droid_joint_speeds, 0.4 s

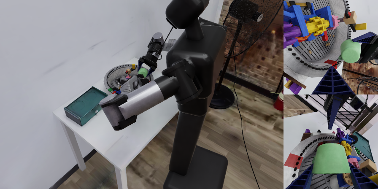R joints -22 -39 3 -70 -109 92 138, 337 -158 152, -4 95 -30, 83 20 52, 66. L joints -57 60 -81 -130 13 31 -39, 305 -44 165, 38 -72 -58, 5 -61 79, 0. Camera -151 858 1044, 31 -65 -70, -90 -44 1

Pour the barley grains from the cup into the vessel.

[-0.03, -0.02, 0.08, 0.17, -0.15, -0.01, 0.09, 0.76, 0.00, 0.00, 0.00, 0.00, 0.00, 0.00, 0.00, 1.00]
